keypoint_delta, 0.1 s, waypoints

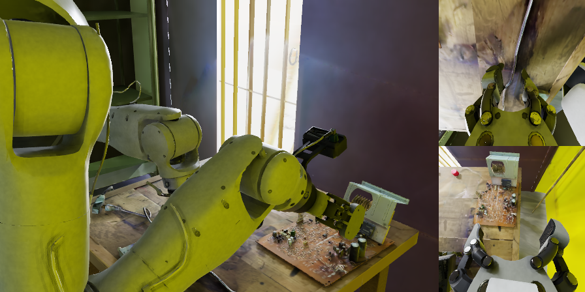R 196 392 681, 59 59 56, 69 -1 -72, 121. L -46 527 750, 19 97 -15, -63 0 -78, 32. Camera 553, 0 36 93, 100 0 0

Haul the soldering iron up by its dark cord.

L501500499497500497503500504
